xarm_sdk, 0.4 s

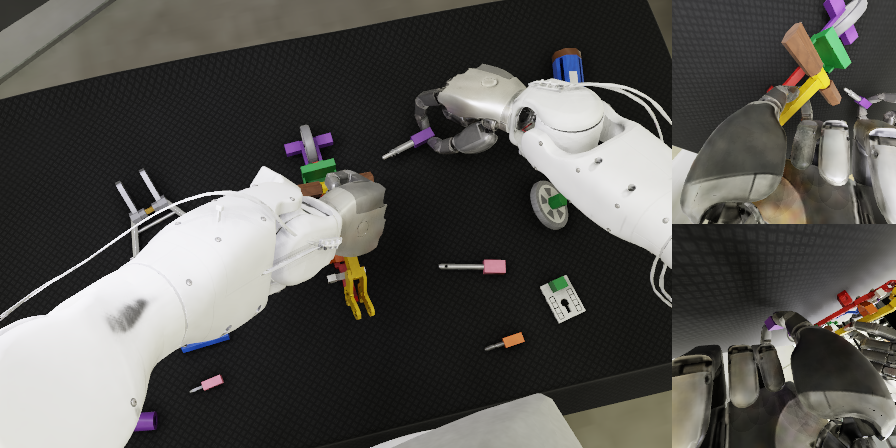R 572 -161 42, 1 44 -90, -99 -14 -8, 12, tips -39 -86 192, -38 -106 193, -20 -77 100, 0 -78 94, 18 -84 82. L 475 2 86, 52 6 -85, 2 -100 -6, 11, tips -40 86 190, -40 106 191, -22 77 101, -3 78 96, 16 84 85. Camera 239 62 940, 25 -6 -97, -24 -97 0
right.set_servo_cartesian([571.9, -161.5, 41.6, -175.2, 25.7, -79.9])
right.set_gripper_position(112)
right.move_thumb(-39.2, -86.4, 192.5)
right.move_index(-37.9, -106.2, 193.3)
right.move_middle(-20.2, -77.0, 100.2)
right.move_ring(-0.5, -78.4, 94.3)
right.move_little(17.6, -84.3, 81.9)
left.set_servo_cartesian([475.1, 2.2, 86.4, -176.0, -31.1, -0.8])
left.set_gripper_position(100)
left.move_thumb(-39.6, 86.3, 189.9)
left.move_index(-39.8, 106.2, 190.8)
left.move_middle(-22.1, 76.9, 101.4)
left.move_ring(-3.4, 78.4, 96.1)
left.move_little(16.0, 83.7, 84.9)

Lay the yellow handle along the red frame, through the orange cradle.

right.set_servo_cartesian([571.9, -161.3, 41.5, -175.2, 25.7, -79.9])
right.set_gripper_position(0)
right.move_thumb(-39.3, -86.3, 192.6)
right.move_little(17.7, -84.3, 82.0)
left.set_servo_cartesian([475.3, 6.8, 87.1, -182.1, -31.2, 1.8])
left.set_gripper_position(0)
left.move_thumb(-39.7, 86.2, 189.9)
left.move_ring(-3.5, 78.4, 96.0)
